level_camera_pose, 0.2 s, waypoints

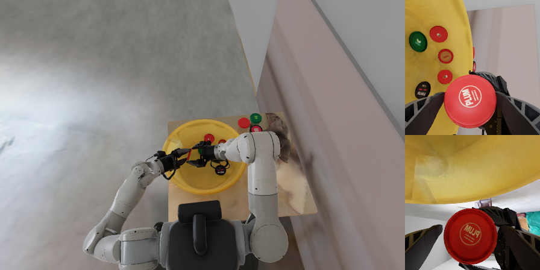R -86 1059 578, -85 50 18, -24 -6 -97, 82. L -103 1061 572, 77 29 56, 23 -96 18, 66. Camera 1301, -2 84 55, 100 3 0
R478765395415550518476494403082 L474765393577529556523404518066

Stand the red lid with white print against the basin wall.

R479765394415550518476494403082 L475765393578529556523404518058
